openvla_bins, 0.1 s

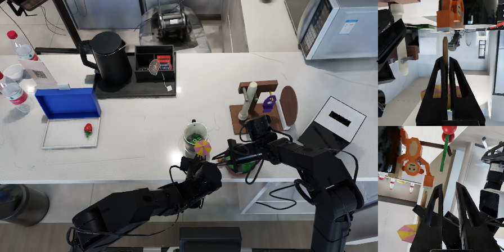R 88 113 865, -84 28 46, 18 95 -26, 14. L 41 85 839, 19 -55 82, -98 -20 9, 5. Camera 918, 0 -48 -88

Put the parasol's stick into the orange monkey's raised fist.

128 128 128 128 128 128 37 128 128 129 128 128 128 0
